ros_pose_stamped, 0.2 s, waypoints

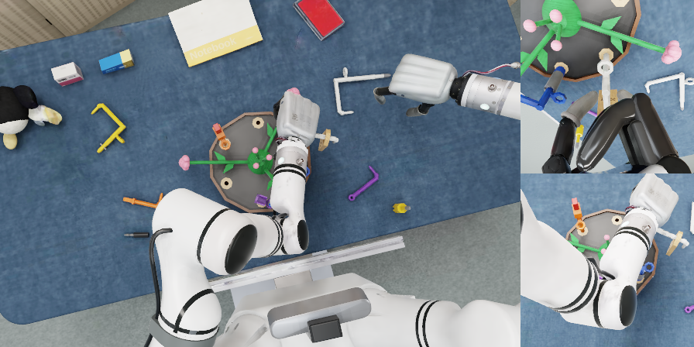R 373 -291 218, -35 24 -91, 62 79 -4, 49, tips -24 94 124, -38 137 140, -30 83 79, -44 83 63, -60 81 54. L 386 -77 175, -11 -22 -97, 88 -47 1, 23, tips 17 98 120, 42 120 139, 32 81 77, 43 81 61, 56 86 48. Camera 225 42 1008, 10 -2 -99, -24 -97 0
right_pose: {position: {x: 0.3728, y: -0.2912, z: 0.2182}, orientation: {x: -0.323, y: -0.921, z: -0.055, w: 0.211}}
right_gripper: {position: 0.0491}
right_thumb: {thumb_x: -0.0237, thumb_y: 0.0944, thumb_z: 0.1242}
right_index: {index_x: -0.0376, index_y: 0.1366, index_z: 0.1403}
right_middle: {middle_x: -0.0305, middle_y: 0.0827, middle_z: 0.0791}
right_ring: {ring_x: -0.0442, ring_y: 0.0834, ring_z: 0.0632}
right_little: {little_x: -0.0602, little_y: 0.0810, little_z: 0.0540}
left_pose: {position: {x: 0.3857, y: -0.0769, z: 0.1753}, orientation: {x: 0.850, y: 0.511, z: -0.107, w: 0.067}}
left_gripper: {position: 0.0235}
left_thumb: {thumb_x: 0.0169, thumb_y: 0.0981, thumb_z: 0.1196}
left_index: {index_x: 0.0417, index_y: 0.1200, index_z: 0.1393}
left_middle: {middle_x: 0.0316, middle_y: 0.0805, middle_z: 0.0767}
left_ring: {ring_x: 0.0428, ring_y: 0.0807, ring_z: 0.0613}
left_little: {little_x: 0.0560, little_y: 0.0860, little_z: 0.0483}

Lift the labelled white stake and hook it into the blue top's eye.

right_pose: {position: {x: 0.3728, y: -0.2912, z: 0.2182}, orientation: {x: -0.324, y: -0.921, z: -0.054, w: 0.210}}
right_gripper: {position: 0.0559}
right_thumb: {thumb_x: -0.0234, thumb_y: 0.0952, thumb_z: 0.1234}
right_index: {index_x: -0.0376, index_y: 0.1362, index_z: 0.1403}
left_pose: {position: {x: 0.3833, y: -0.0791, z: 0.1716}, orientation: {x: 0.844, y: 0.521, z: -0.105, w: 0.069}}
left_gripper: {position: 0.0223}
left_thumb: {thumb_x: 0.0168, thumb_y: 0.0982, thumb_z: 0.1194}
left_index: {index_x: 0.0417, index_y: 0.1195, index_z: 0.1392}
